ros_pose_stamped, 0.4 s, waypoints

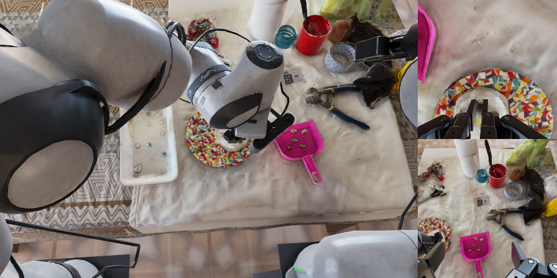R 350 -344 400, 48 2 -87, 1 -100 -1, 88. L 357 -130 55, -1 1 -100, -60 80 1, 12. Camera -3 -2 863, 41 -5 -91, -6 -100 2
right_pose: {position: {x: 0.3496, y: -0.3440, z: 0.3996}, orientation: {x: -0.968, y: -0.001, z: -0.250, w: 0.008}}
right_gripper: {position: 0.0884}
left_pose: {position: {x: 0.3574, y: -0.1304, z: 0.0552}, orientation: {x: 0.313, y: -0.950, z: -0.006, w: 0.003}}
left_gripper: {position: 0.0121}

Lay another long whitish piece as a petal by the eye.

left_pose: {position: {x: 0.3612, y: -0.1326, z: 0.0492}, orientation: {x: 0.315, y: -0.949, z: -0.002, w: 0.002}}
left_gripper: {position: 0.0000}
